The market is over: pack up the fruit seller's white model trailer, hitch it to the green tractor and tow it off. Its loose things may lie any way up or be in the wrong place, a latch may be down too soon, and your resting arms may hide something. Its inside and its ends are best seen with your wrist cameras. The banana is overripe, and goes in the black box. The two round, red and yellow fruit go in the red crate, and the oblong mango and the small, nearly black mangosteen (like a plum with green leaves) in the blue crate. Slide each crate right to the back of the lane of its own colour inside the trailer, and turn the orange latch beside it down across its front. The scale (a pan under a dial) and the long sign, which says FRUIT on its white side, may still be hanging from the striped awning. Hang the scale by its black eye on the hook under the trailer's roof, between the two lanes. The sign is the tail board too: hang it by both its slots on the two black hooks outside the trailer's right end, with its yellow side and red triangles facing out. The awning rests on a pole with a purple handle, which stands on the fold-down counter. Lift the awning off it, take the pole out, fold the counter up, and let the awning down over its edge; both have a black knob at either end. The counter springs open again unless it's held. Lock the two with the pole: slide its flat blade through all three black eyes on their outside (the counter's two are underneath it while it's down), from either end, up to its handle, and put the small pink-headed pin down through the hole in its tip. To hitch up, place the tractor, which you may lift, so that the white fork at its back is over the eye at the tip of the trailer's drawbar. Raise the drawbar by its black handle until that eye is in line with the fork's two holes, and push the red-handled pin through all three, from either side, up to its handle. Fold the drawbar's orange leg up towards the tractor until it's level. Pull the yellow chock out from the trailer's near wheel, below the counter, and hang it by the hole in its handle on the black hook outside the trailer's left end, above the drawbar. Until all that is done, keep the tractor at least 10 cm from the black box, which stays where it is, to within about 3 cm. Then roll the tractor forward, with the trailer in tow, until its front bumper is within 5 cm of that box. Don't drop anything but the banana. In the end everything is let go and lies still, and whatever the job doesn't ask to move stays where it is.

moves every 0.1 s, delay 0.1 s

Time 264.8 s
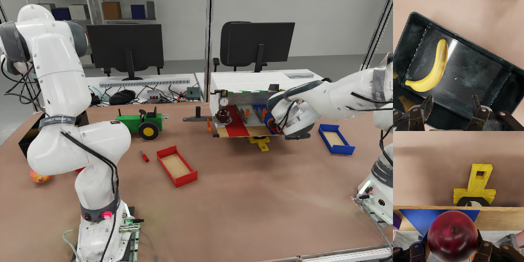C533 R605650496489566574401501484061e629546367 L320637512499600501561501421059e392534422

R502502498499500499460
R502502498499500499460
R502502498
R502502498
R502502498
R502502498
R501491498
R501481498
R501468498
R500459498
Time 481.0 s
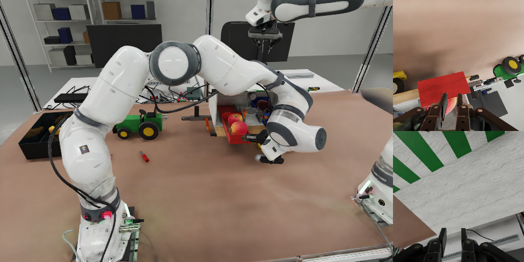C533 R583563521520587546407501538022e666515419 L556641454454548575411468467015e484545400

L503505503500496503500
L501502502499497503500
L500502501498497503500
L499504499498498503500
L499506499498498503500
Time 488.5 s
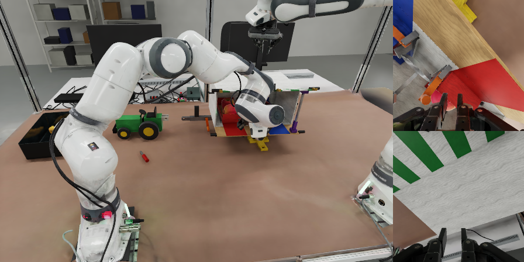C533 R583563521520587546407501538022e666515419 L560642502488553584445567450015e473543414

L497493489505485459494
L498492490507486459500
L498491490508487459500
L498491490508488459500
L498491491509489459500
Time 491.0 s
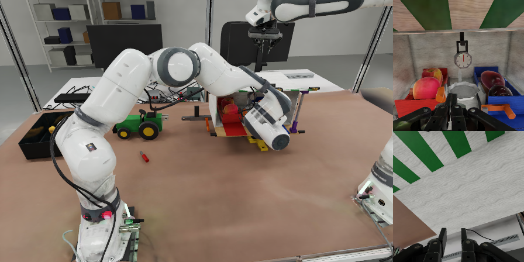C533 R583563521520587546407501538022e666515419 L574632501498516599600500502000e480550414

L495502493498495497500
L496502493498496498500
L496502493499496498500
L496502493499496498500
L496502493499496498500
L496502493499496498500
L496502493499496498500
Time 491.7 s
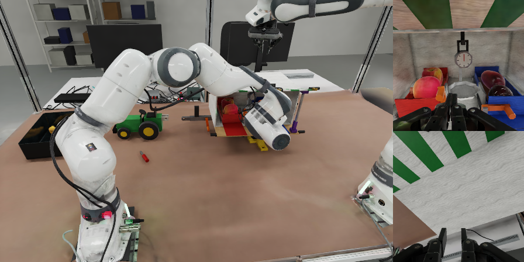C533 R583563521520587546407501538022e666515419 L574632501497516599600500503000e481550414

L497502494499497498500
L498502496499498498500
hold
hold
hold
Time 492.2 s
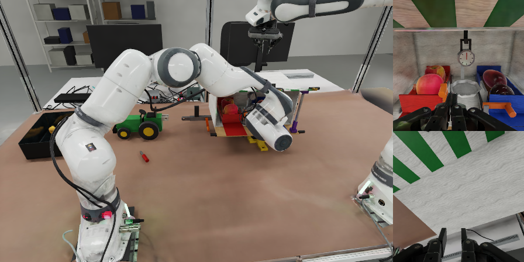C533 R583563521520587546407501538022e666515419 L574632499495517598600498506000e481550413

hold
hold
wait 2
L499501510
L498503519
L497505528
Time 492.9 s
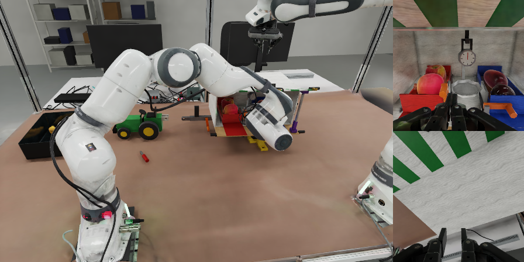C533 R583563521520587546407501538022e666515419 L573632500494517598600498507000e481551414

L498506534
L500507535
L502506534501503502500
L505503524502504502500
L507501515502504503500
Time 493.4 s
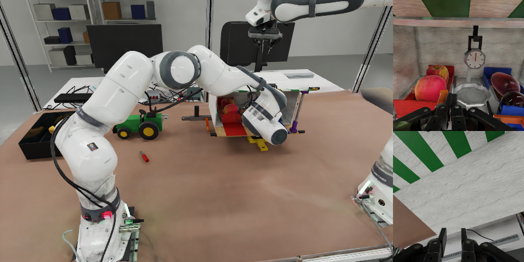C533 R583563521520587546407501538022e666515419 L570635511491518598599496510000e481554417

L508499508501504503500
L508498505501505503500
L499496503501505503500
L490495502501505503500
L481496502501505503500
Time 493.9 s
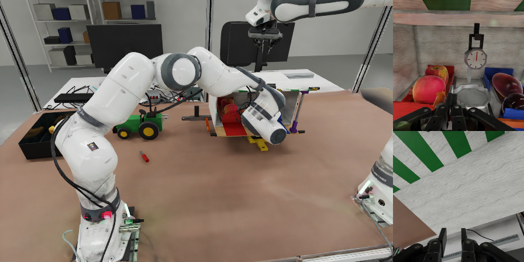C533 R583563521520587546407501538022e666515419 L570635512490518598599496511000e480554418

L473497500501505503500
L469500499500505502500
L468502498500505502500
L470507497501505501500
L472510497501505501500
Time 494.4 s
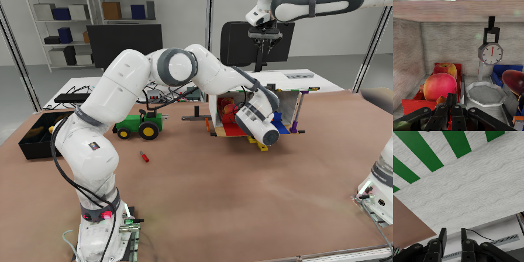C533 R583563521520587546407501538022e666515419 L561638513490519598599497511000e478552419

L478515497501505501500
L482518497500505501500
L488512498500505501500
L494505499500505501500
L496502499500505501500
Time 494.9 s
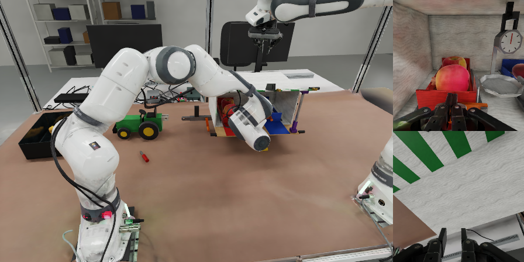C533 R583563521520587546407501538022e666515419 L555644512490518598599497510000e476550420

L496502499500505501500
L496502499500505501500
L496502499500505501500
L496502499500505501500
L496502499500505501500
L496502499500505501500
L496502499500504501500
L496502499499504501500
L496502499
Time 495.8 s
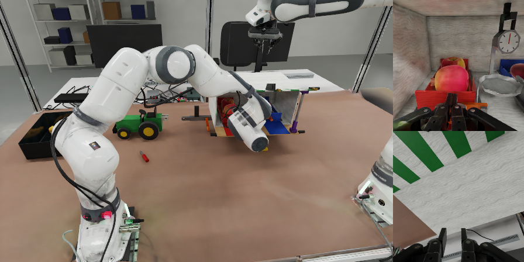C533 R583563521520587546407501538022e666515419 L555644512493517598600498508000e476550420

L496502499
L497502499
L497502499
L497502499
L497502499
L498495489
L499489480
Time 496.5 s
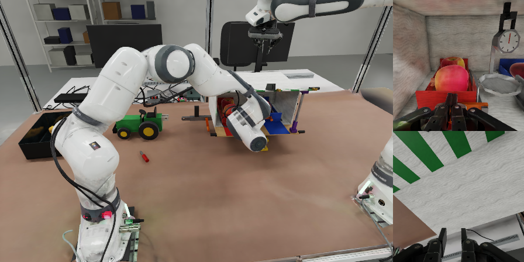C533 R583563521520587546407501538022e666515419 L555644512494518598600498507000e475548419

L500486466
L502483455
L503483446
L502484441
L498480444
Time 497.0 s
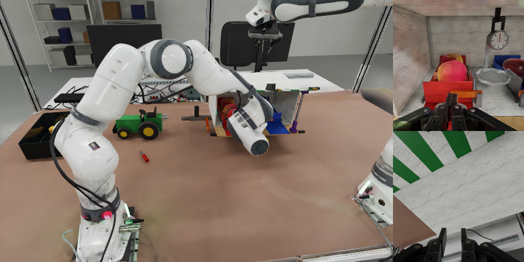C533 R583563521520587546407501538022e666515419 L556642498496520598600498504000e474544414

L493476449
R501497485 L482470459501497500500
R503494470 L473465465501497499500
R506489446 L462464473498491497514
R510486426 L455465477495486495500
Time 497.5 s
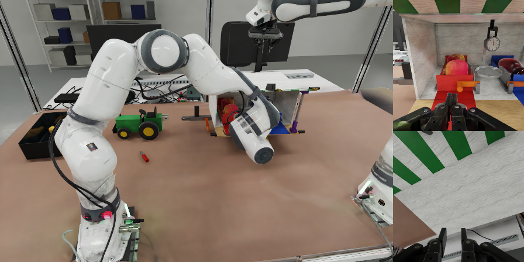C533 R583562516520586547407501537022e668514415 L551636483494520598600497507001e471536407

R514490411498502500500 L443465478489479492506
R517496405497503501500 L435466477485474489495
R517505413495508504500 L427466474481471486500
R516513422493512506500 L423467471478470483500
R513520430490519511500 L424469467476471482507
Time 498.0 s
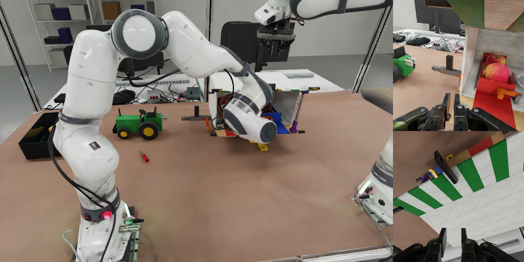C533 R585560484519588544409499542022e678512401 L527628475466543584590488542007e457524398

R510524433487525515500 L426469464475473482507
R506527429485530518505 L433470460474475482510
R503528423484532520505 L439471457474476482500
R499528418484533520506 L449471456473477481507
R495527416484534520500 L456473456473478480500
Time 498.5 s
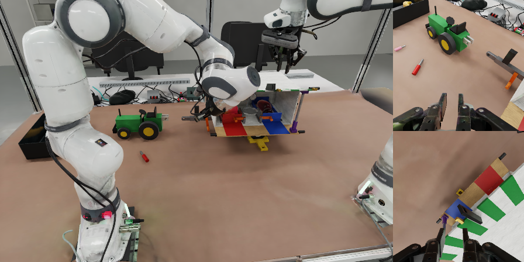C533 R585570457510597521432492573027e686513391 L500620461453576545562491578018e437513381

R493526418484535518500 L466474459472479479506
R491524421484535516500 L473475461471480479500
R488521426483536514500 L480474463469480480506
R486518429483536513500 L487474465468480481500
R484515434482537511500 L495473471467480480506
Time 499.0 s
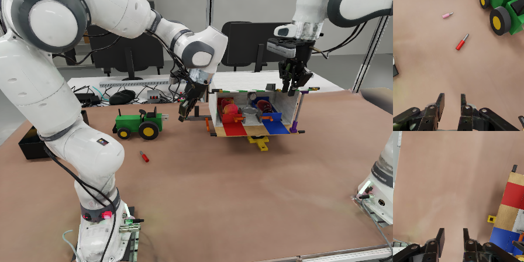C533 R581581428495600498475501597028e695515382 L486613447469595499532512594028e425512369

R483513438482537510500 L503471476467480480500
R482511444482537508500 L510469484467480480505
R481509448481537507500 L514469490467480479500
R481508453481537506505 L520470499467480479505
R480507458481537505505 L523472507467480479500
